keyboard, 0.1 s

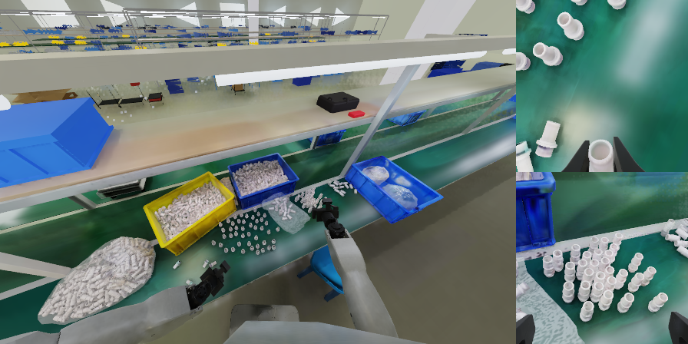R 378 752 438, 10 44 89, 99 -17 -3, 89. L -187 889 138, 20 83 52, 72 24 -66, 16. Base. Camera 980, 0 72 69, 100 -1 0

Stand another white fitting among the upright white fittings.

L> d12 w7 i2 q2 l2 x16
